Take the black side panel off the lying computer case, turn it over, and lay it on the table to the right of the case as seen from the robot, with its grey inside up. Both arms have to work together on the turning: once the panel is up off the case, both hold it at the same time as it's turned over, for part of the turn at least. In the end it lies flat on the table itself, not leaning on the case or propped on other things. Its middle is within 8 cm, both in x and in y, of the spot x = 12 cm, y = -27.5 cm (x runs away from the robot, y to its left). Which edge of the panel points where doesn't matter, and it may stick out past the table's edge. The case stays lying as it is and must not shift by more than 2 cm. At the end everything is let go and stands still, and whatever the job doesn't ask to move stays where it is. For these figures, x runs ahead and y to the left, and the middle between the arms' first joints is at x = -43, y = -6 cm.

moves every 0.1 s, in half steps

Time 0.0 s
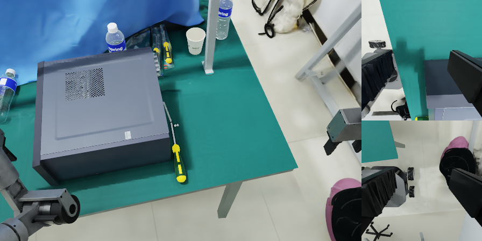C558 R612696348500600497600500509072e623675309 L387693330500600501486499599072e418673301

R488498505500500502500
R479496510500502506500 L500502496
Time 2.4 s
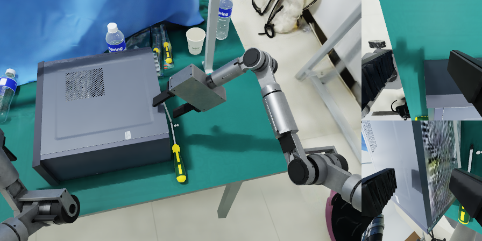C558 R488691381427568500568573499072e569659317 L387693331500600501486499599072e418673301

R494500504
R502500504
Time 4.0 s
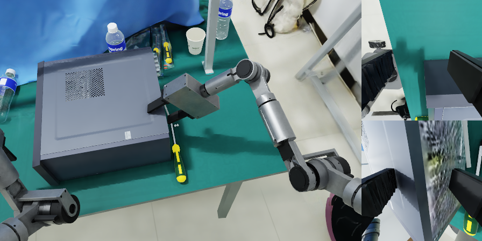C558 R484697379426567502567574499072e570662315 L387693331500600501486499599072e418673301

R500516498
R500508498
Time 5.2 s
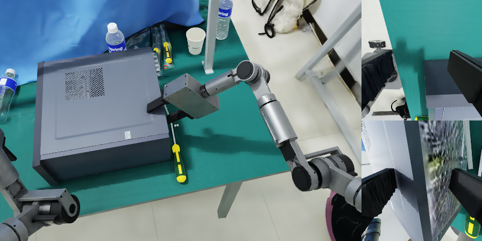C558 R484697379425566502566575499072e572663315 L387693331500600501486499599072e418673301

R518508501
R526508504
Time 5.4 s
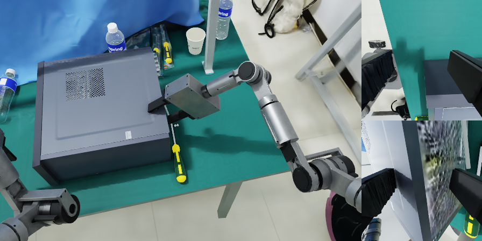C558 R485697379425566502566575499073e573663315 L387693331500600501486499599072e418673301

R518506503e523508508
R520506504e527508508
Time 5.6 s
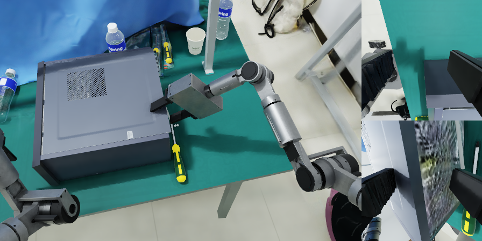C558 R487697380424565502565576499073e575664316 L387693331500600501486499599072e418673301

R530508506
R528506506
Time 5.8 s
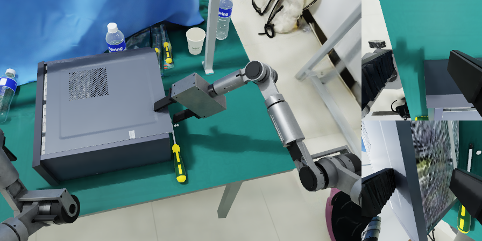C558 R489697380424565502565576499074e577665316 L387693331500600501486499599072e418673301

R526506504
R526504504
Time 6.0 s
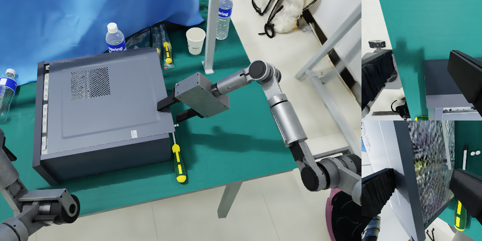C558 R492697381424566503566576499074e578665317 L387693331500600501486499599072e418673301

R524504506
R518506503
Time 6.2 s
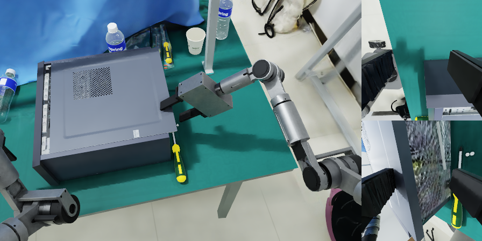C558 R494697381424566502566576499074e580666317 L387693331500600501486499599072e418673301

R518506503e524506506
R518504503e525506508
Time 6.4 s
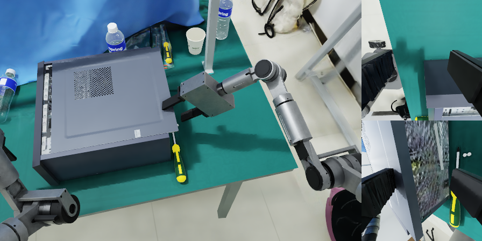C558 R495697381424565502565576499074e582666317 L387693331500600501486499599072e418673301

R522508504
R516506503
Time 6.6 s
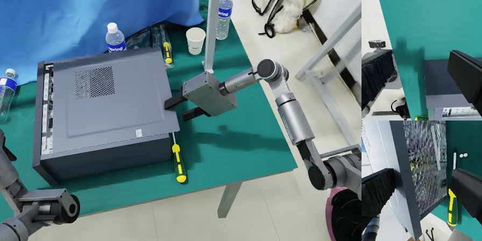C558 R497697382424565503565576499074e583667318 L387693331500600501486499599072e418673301

R514504503
R512504501
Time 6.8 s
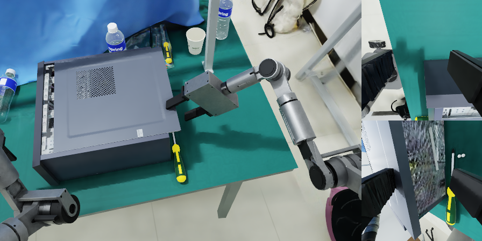C558 R498697382424566503566576499074e584667318 L387693331500600501486499599072e418673301

R514506503
R512504503
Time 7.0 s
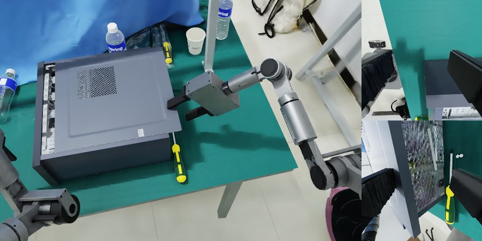C558 R499697382425566503566576499074e584667318 L387693331500600501486499599072e418673301

R512506501
R508506501
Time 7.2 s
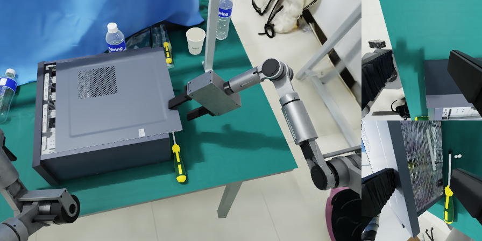C558 R499697382424565503565576499074e585667318 L387693331500600501486499599072e418673301

R504490500
R502476500
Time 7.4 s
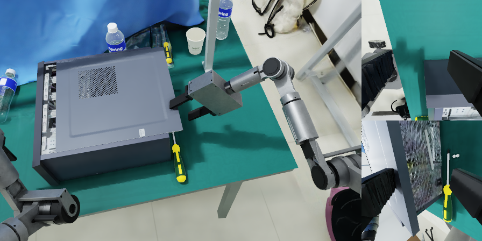C558 R501697382426567502567575499073e585667318 L387693331500600501486499599072e418673301

R504488502
hold
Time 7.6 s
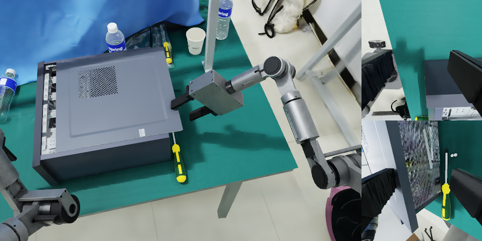C558 R501697382426567502567574499073e585667318 L387693331500600501486499599072e418673301

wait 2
R496496500501504510500
R490494497503508518500
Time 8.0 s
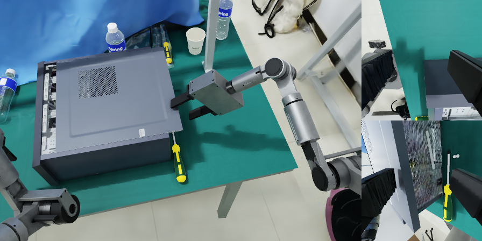C558 R501696382424564504564577499073e585669316 L387693331500600501486499599072e418673301

R487496493504512530500
R482490495505514541500
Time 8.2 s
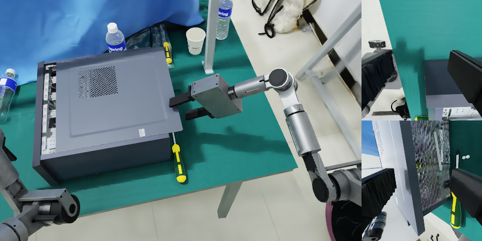C558 R499695381416553509553584498073e586673310 L387693331500600501486499599072e418673301

R485492491505514542500
R483490491505514544500
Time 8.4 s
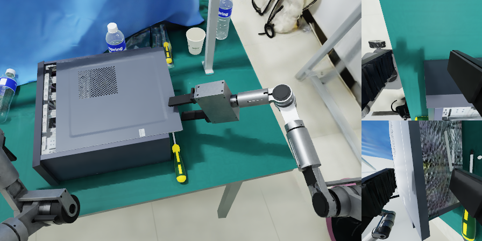C558 R497693381409538515538592498073e585677303 L387693331500600501486499599072e418673301

R483492491505514542500e501528438
R481492490505516541500e499522442
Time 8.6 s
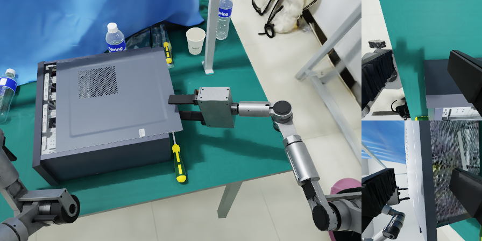C558 R495691381405522522522598498073e585679296 L387693331500600501486499599072e418673301

R479498488503514536468
R477498492501512532468
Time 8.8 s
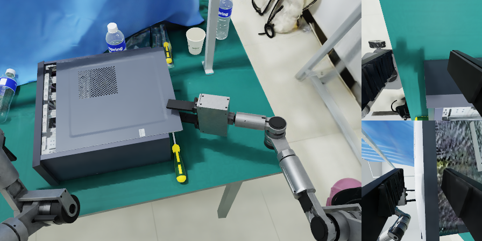C558 R492691379404509526509600499047e583680291 L387693331500600501486499599072e418673301

R481500492500506522490
R488498497501504514500e504504494
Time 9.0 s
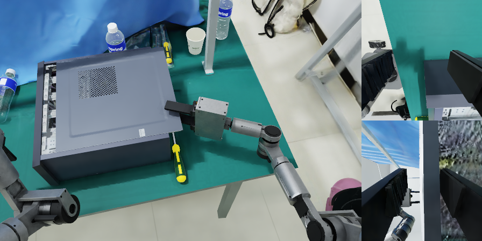C558 R491690379404501529501600499042e581680289 L387693331500600501486499599072e418673301

R494498500502502506460e512506499
R500502498500500500460
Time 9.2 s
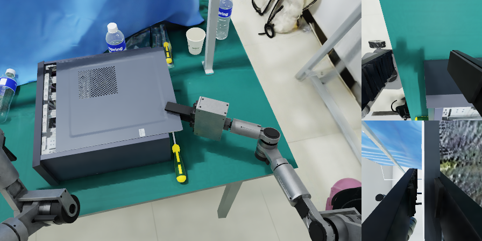C558 R490691380405500530500600500012e582681289 L387693331500600501486499599072e418673301

R500502500500500500485
R500500500500500502494
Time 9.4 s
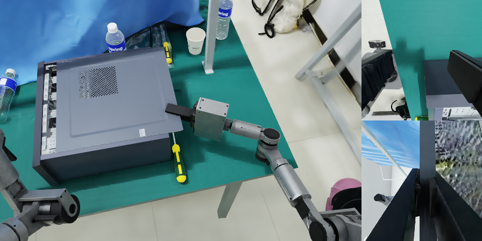C558 R491691380405500530500600500008e582681289 L387693331500600501486499599072e418673301

R500498500500500502493
R500500500498500500493
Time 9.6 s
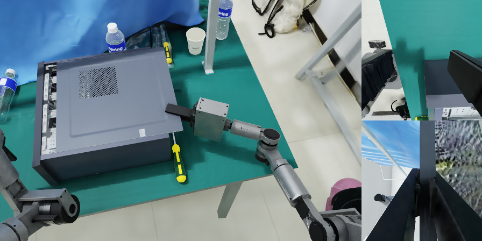C558 R491691380405500530500600500008e582681289 L387693331500600501486499599072e418673301

hold
hold
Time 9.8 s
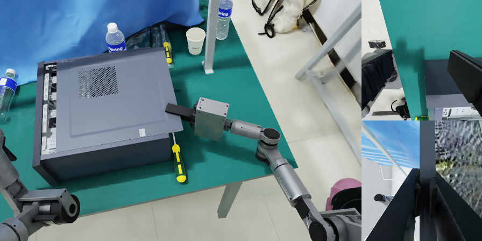C558 R491691380405500530500600500008e582681289 L387693331500600501486499599072e418673301

hold
hold
R504488500 L500484504504504496488
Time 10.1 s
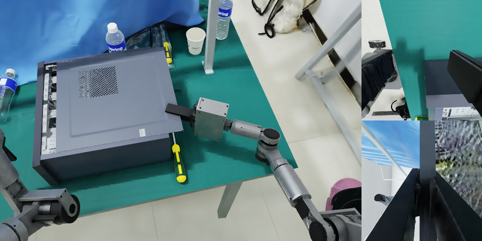C558 R491691380405500530500600499008e582681289 L387692330500600501486499599068e418673302

R508478501 L499468510509508493488
R524456500 L515446545521518484500
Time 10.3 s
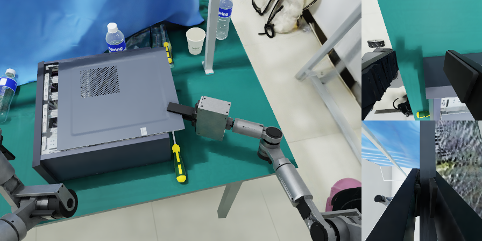C558 R492689379405501530500600498008e584681289 L388688333504600505491495599061e417670305

R540438497502496500493e548514504 L532430575532530474500
R571444492504492500493e573516514 L543434588536532473500
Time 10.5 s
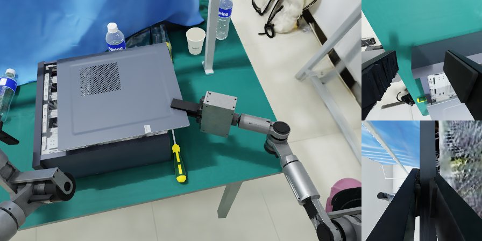C558 R497682378404500527500600498008e589683289 L392681341516597517502483598061e417665311

R597454486504488498493 L551442596536530473500
R608462484502488498493 L563448589536532471500
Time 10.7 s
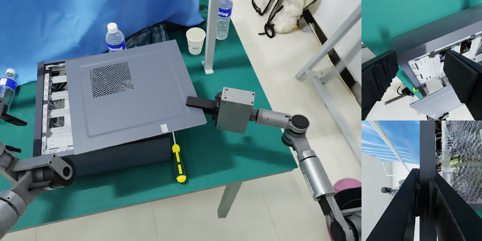C558 R508678376402501522500600498008e597684291 L398675351528592527511469594061e419659316

R607466486502488498493 L572452580537534469500
R609464487502488498493 L583458565539536469500
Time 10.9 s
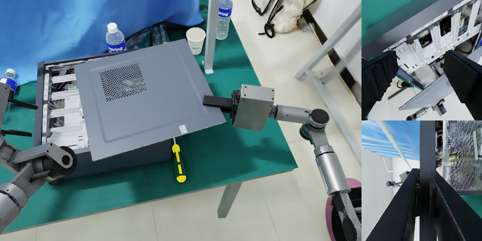C558 R519674374401501517501600498008e605684292 L406670360543583535519454587061e422656319

R609464487502488500493 L591464547539536469500
R611464493502488500493 L598470528539536467500
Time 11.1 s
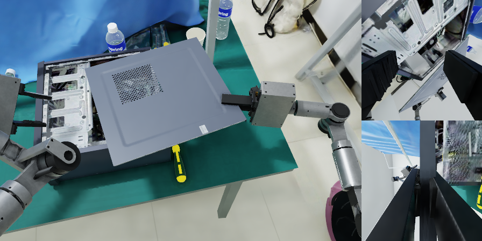C558 R531670372401501511501600498008e612683295 L416667364557572539524439576061e427654318

R610464499502488500493 L603474514539536467500
R608462502504488500493 L608478506539536469500
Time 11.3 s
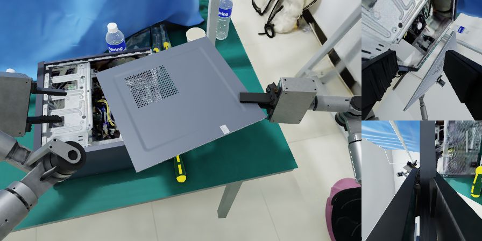C558 R542666371400501506501600498008e619681298 L428664365571558540526426562061e432654317

R610460507502486500493 L610480503539536469500
R608462506502486498493e548464550 L606480500537536469500e526538456
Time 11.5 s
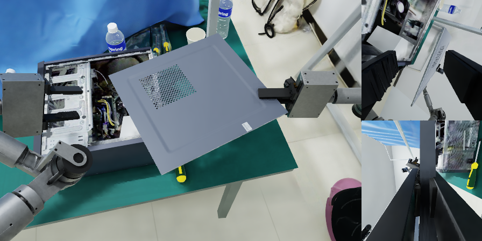C558 R554663372400501500501600497008e625677303 L439661366582543538524414546061e437656313

R610460509504488500493e544460550 L608480498537536469500e516546451
R588466507502490500493 L605486496534534471500
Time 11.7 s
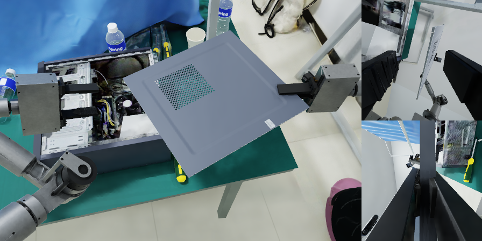C558 R565659372400501495501600498008e630673308 L451658366591528531518406530061e437662307

R572472508502494500493 L613484497537536469500
R546482504502496500493 L610490499532534472500
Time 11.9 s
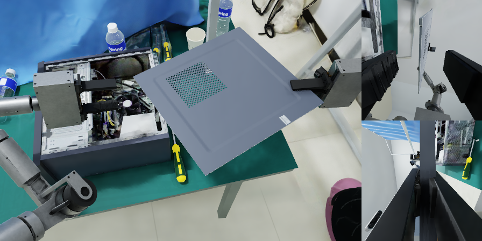C558 R572657373400501493501600497008e633671311 L464656367597513521510401514061e433670301

R528488504 L613500491528534476500
R512492503 L606490500521520484500e470526476
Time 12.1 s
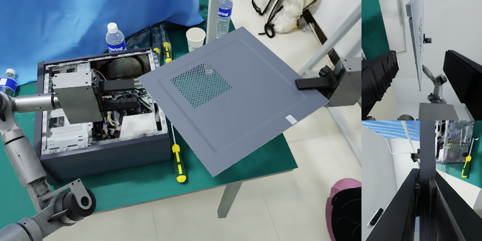C558 R574656373400501492502600497008e634669312 L476654367599502512502400503061e431673298

R504496502 L598500500511512493500e468522477
L580506498504508498500
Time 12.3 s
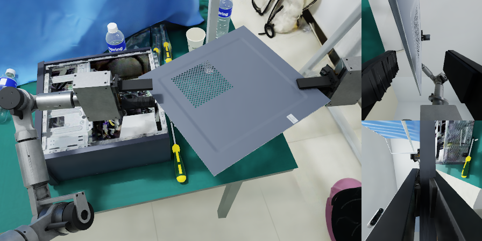C558 R574656373400501492502600498008e635669312 L486654367600500508500400500061e428675295

L562506501
L544502501e481508492
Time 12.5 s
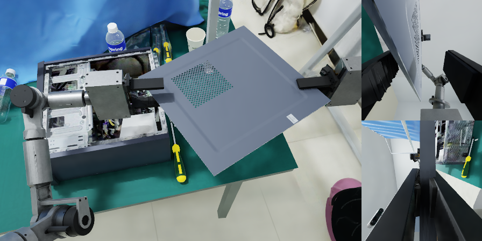C558 R574656373400501492502600498008e635669312 L492654367600500508500400499061e427675295

L526504498e478508494
L510504499
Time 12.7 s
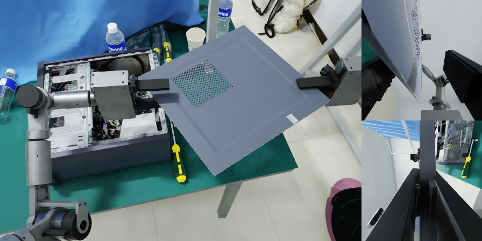C558 R574655373400501492501600498008e635669312 L494655367600500507500400499061e425676294

hold
hold
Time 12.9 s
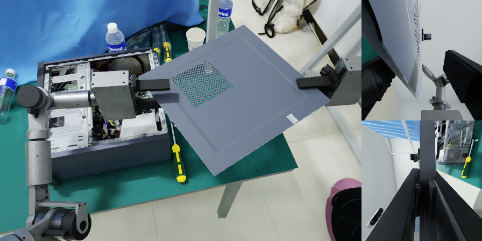C558 R574655373400501492501600498008e635669312 L494655367600500507500400499061e425676294

hold
L500500500500500500460
